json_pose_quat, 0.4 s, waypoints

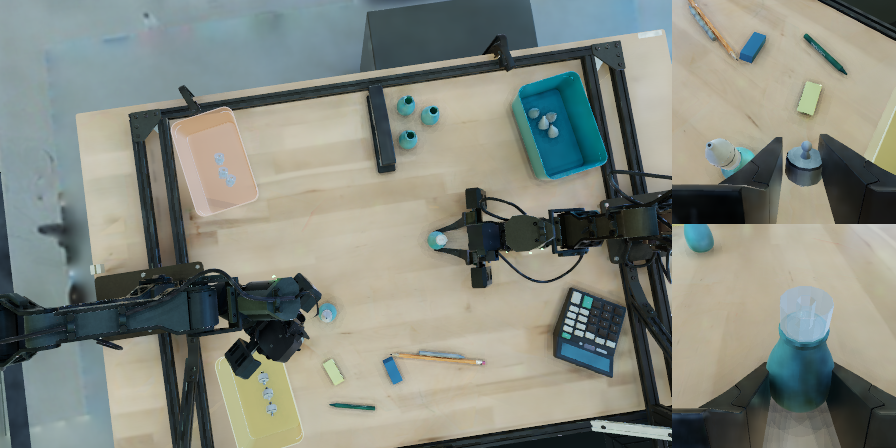R 33 -76 26, 9 88 -47, 100 -10 1, 28. L -102 221 123, -53 -44 -72, -63 78 -1, 19. Camera 34 131 1009, 6 -1 -100, -15 -99 0
{"right": {"position": [0.033, -0.076, 0.026], "rotation": [0.343, -0.635, -0.578, -0.382], "gripper": 0.028}, "left": {"position": [-0.102, 0.221, 0.123], "rotation": [0.351, 0.309, -0.875, 0.131], "gripper": 0.019}}

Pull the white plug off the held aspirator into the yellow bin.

{"right": {"rotation": [0.342, -0.635, -0.578, -0.381], "gripper": 0.015}, "left": {"position": [-0.146, 0.307, 0.101], "rotation": [0.254, 0.184, -0.948, 0.054], "gripper": 0.005}}
